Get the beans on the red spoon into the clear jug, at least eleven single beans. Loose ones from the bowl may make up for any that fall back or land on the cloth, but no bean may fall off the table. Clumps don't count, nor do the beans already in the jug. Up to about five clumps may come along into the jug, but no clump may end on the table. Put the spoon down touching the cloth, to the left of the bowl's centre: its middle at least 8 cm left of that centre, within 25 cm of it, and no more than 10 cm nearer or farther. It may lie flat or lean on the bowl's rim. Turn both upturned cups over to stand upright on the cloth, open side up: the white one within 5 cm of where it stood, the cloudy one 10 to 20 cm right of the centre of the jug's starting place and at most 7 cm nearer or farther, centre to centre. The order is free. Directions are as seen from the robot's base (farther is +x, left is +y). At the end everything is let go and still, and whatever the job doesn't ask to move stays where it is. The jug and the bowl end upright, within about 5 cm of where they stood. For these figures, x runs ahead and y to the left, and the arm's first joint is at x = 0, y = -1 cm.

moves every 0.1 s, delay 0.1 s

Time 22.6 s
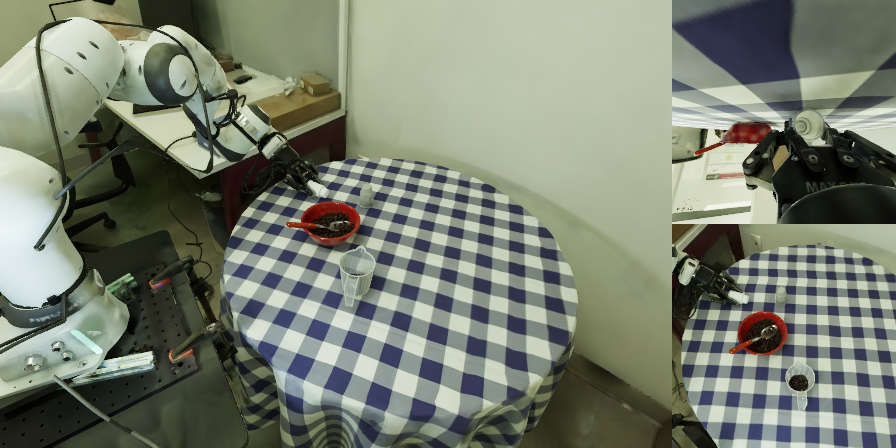C540 R489663480570557457553500585044e411552420

R499500500500500500460
R499500500500500500460
R499500500500500500460
hold
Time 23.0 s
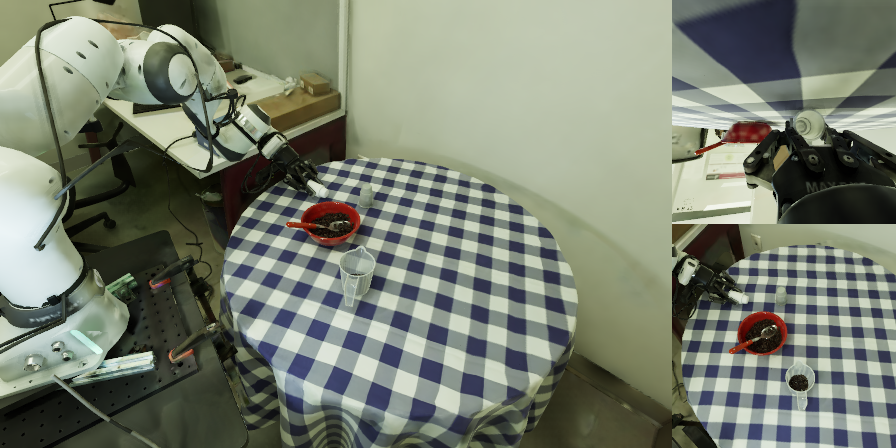C540 R489663480570557456553500585042e412550419

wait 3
R500494499502501502490
R501487497503501504490
R501483494507503511490
R502482492511505516490
R502483489513507521490
R501485487515508523490
